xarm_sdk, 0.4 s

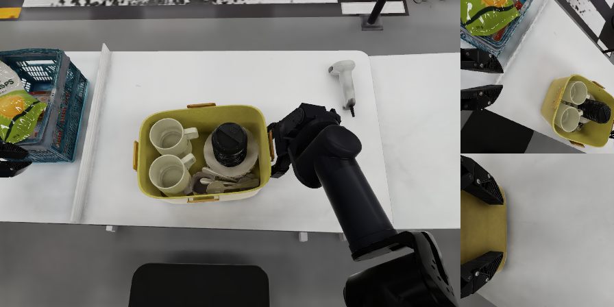R 423 -263 44, -2 40 -92, -100 -3 1, 81. L 361 295 242, 24 -44 -87, -88 -47 0, 21. Camera 141 -202 845, 35 5 -94, -1 -100 -5
right.set_servo_cartesian([423.0, -262.9, 43.6, 179.7, 23.4, -88.3])
right.set_gripper_position(712)
left.set_servo_cartesian([361.3, 295.1, 241.8, -179.9, -30.0, -61.8])
left.set_gripper_position(182)

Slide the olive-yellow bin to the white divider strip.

right.set_servo_cartesian([420.3, -204.3, 46.7, 180.0, 25.1, -87.5])
right.set_gripper_position(703)
left.set_servo_cartesian([361.4, 295.1, 241.9, -179.9, -30.0, -61.8])
left.set_gripper_position(181)
